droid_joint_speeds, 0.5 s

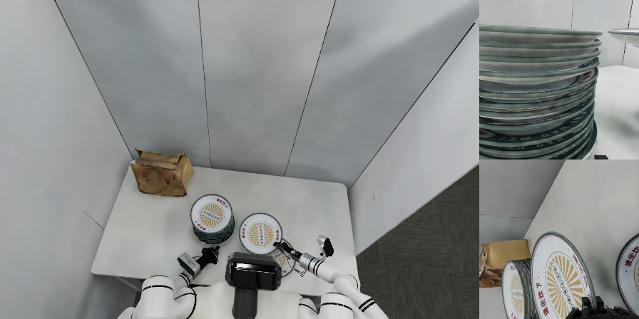R joints -12 75 -120 -119 -97 -26 218, 277 -120 178, 50 67 -55, -30 -46 -84, 8. L joints 17 -111 127 55 12 42 -20, 284 135 35, 76 -55 -35, -58 -81 0, 0. Camera -94 24 1387, 54 3 -84, 8 -100 2

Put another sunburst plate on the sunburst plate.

[-0.45, 0.41, 0.26, 0.82, 1.03, -0.48, -1.71, 1.00, -0.03, 0.03, 0.06, -0.01, -0.11, 0.00, 0.05, 1.00]
